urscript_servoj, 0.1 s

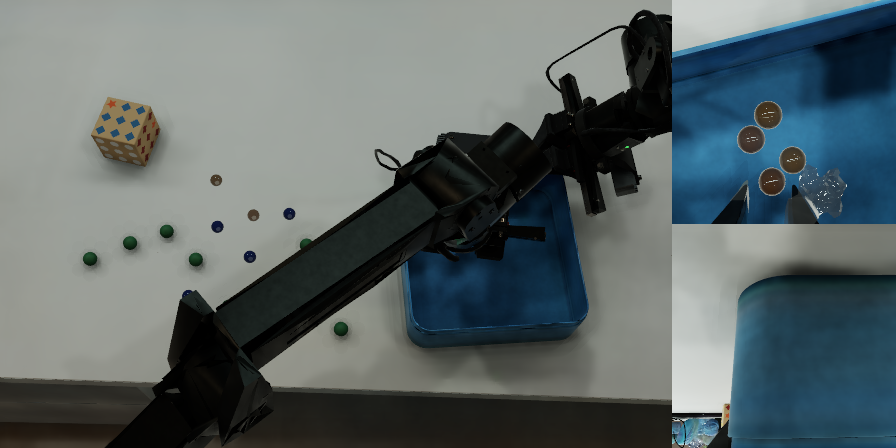R joints -1 137 118 -73 -41 84, 458 -193 56, -5 66 -75, -100 -7 1, 3. L joints -50 154 150 -68 -7 -39, 383 -125 30, 25 -16 -95, -19 -98 11, 21. Camera 26 0 872, 40 3 -91, 2 -100 -2
servoj([-0.0090, 2.3994, 2.0639, -1.2823, -0.7237, 1.4582]) # right
rq_move(247) # right
servoj([-0.8739, 2.6945, 2.6195, -1.1926, -0.1190, -0.6825]) # left
rq_move(196) # left

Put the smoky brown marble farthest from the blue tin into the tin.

rq_move(255) # right
servoj([-0.8418, 2.6234, 2.6127, -1.2546, -0.1049, -0.6522]) # left
rq_move(198) # left
